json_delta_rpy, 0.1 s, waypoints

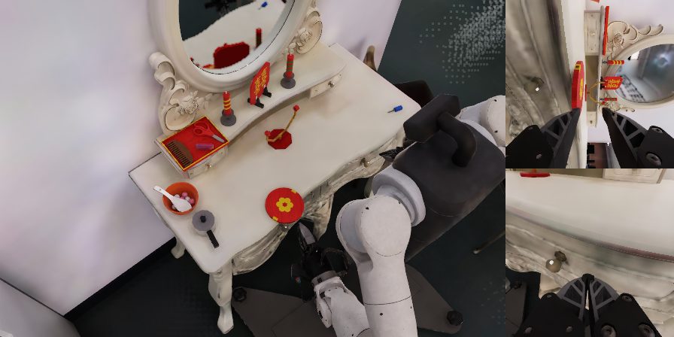R 229 -280 73, 79 29 -54, 34 -94 0, 0. L 187 173 167, 95 -33 1, 0 1 100, 31. Camera -124 614 1357, 41 -33 -85, -63 -77 0

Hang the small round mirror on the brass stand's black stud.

{"right": {"position": {"x": -0.2, "y": -0.1, "z": -0.3}, "rotation": {"roll": 0.0, "pitch": -0.4, "yaw": 0.0}}, "left": {"position": {"x": 2.5, "y": -1.5, "z": -5.7}, "rotation": {"roll": 0.6, "pitch": -0.1, "yaw": -0.5}, "grip": 0.36}}
